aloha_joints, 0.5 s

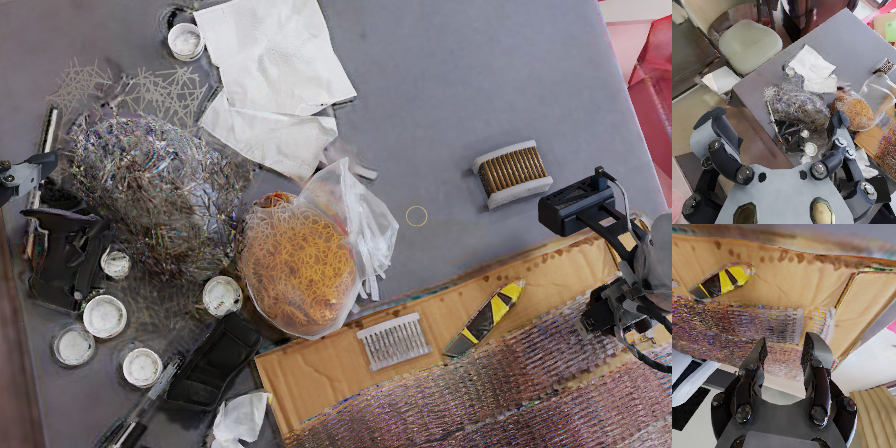R joints 17 -61 -62 -80 33 -7 38, 394 -238 38, -11 16 -98, 54 -82 -19, 48. L joints 87 -75 -111 -119 57 -25 -64, 461 339 247, 80 -23 -56, -28 -96 -1, 120. Camera 186 12 1052, 26 3 -96, 11 -99 0
[1.526, -1.304, -1.941, -2.069, 0.988, -0.439, -1.113, 1.00, 0.293, -1.063, -1.080, -1.398, 0.578, -0.121, 0.667, 0.40]

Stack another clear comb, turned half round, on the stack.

[1.526, -1.304, -1.941, -2.069, 0.988, -0.439, -1.113, 1.00, 0.235, -1.081, -1.073, -1.350, 0.579, -0.124, 0.645, 0.40]
